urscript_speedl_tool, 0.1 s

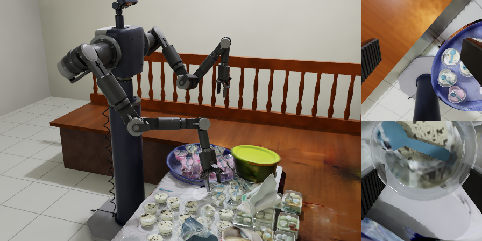R 168 920 1535, 21 94 -26, -78 0 -63, 70. L 253 608 2126, -5 100 3, 35 4 -94, 75. Camera 945, 0 34 94, 100 0 0

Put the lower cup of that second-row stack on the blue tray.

speedl(in_tool([0.000, 0.000, 0.000, 0.02, 0.00, -0.02]), a=5) # right
rq_move(37) # right
speedl(in_tool([0.000, 0.000, 0.000, 0.00, 0.00, 0.00]), a=5) # left
rq_move(1) # left
